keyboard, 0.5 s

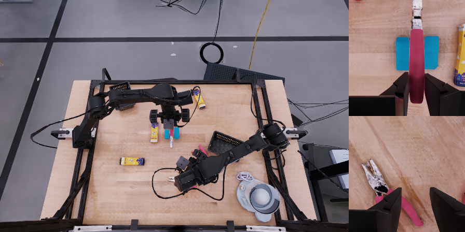R 40 956 169, -33 91 26, 54 -4 84, 27. L -23 928 377, 8 99 -14, -100 8 1, 15. Camera 1034, -1 91 41, 100 1 0

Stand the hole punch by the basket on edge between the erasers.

R> d16 f20 s39 k9 q25 l22 L> f9 w14 k1 j4 x15
